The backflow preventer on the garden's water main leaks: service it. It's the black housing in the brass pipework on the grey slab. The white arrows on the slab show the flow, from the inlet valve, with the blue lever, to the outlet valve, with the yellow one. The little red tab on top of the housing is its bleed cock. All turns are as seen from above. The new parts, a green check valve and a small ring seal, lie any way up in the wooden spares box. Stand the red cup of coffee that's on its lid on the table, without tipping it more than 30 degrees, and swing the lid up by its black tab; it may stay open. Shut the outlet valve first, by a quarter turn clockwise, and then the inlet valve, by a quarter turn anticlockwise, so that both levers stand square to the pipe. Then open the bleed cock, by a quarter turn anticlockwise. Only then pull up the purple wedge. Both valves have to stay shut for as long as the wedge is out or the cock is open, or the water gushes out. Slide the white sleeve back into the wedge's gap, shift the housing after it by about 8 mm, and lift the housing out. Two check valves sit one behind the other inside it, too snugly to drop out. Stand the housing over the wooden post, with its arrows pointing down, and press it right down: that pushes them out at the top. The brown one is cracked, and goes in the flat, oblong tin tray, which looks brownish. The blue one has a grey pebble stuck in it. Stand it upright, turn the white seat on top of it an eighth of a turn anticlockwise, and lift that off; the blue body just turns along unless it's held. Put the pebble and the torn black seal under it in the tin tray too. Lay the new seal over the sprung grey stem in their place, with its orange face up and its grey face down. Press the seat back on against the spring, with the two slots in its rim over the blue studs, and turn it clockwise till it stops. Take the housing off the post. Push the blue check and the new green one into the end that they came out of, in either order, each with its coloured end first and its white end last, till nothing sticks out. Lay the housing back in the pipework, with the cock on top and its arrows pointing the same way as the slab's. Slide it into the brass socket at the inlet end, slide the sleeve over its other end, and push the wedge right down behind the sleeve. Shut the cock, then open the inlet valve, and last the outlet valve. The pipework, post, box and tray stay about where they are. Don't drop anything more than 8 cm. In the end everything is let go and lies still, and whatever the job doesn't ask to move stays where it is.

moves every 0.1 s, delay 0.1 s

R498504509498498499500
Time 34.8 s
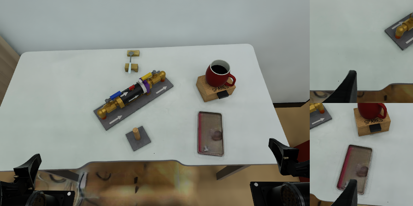C561 R570601285492566575599502510100 L423598274496565576600503503100

R497508519496496497500
R495514532494492495500
R493516541493490494500
R493516542493490493500
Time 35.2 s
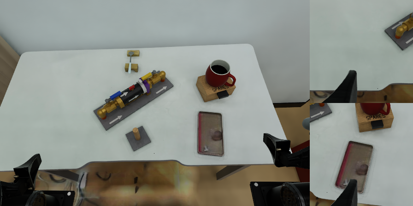C561 R569605290490571570599500515100 L423598274496565576600503503100

R495514540495491493500
R495516544494489492500
R494519549492488492500
R492522556491487492500
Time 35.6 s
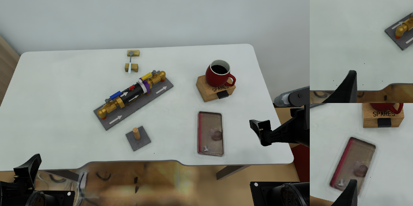C561 R566612303488578561596494527100 L423598274496565576600503503100

R492520561492487491500
R491521566491486490500
R490523568490484490500
R490525570489483489500
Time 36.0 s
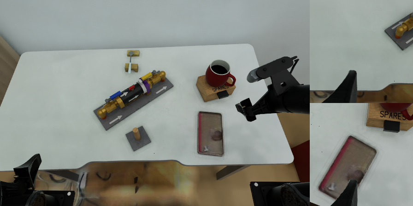C561 R563620321488587547591491541100 L423598274496565576600503503100

R490527570488482489500
R490527570488482489500
R490529567487482488500
R491528562486483488500
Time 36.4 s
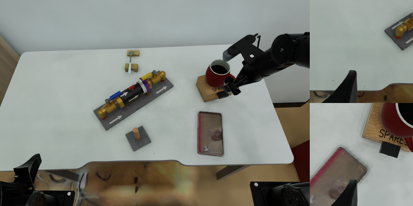C561 R560629344490594532580488559100 L423598274496565576600503503100

R492527559486483488500
R495521544489487491500
R497516531491490493500
R500508515494494495500
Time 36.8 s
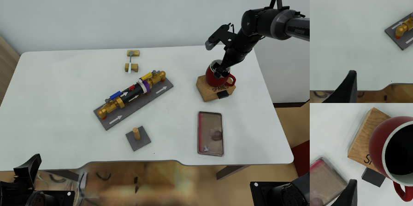C561 R557638363496598518568489572100 L423598274496565576600503503100

R501503506497496497500
R501501501498498498500
hold
hold
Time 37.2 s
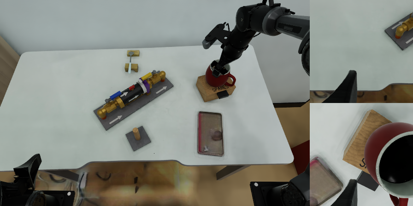C561 R557639365498599515566490575100 L423598274496565576600503503100

hold
hold
hold
hold
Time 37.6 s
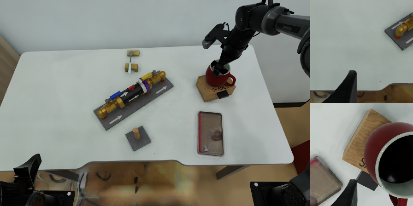C561 R557639365498599514565490575100 L423598274496565576600503503100

hold
R500505502
R500511504
R499520506
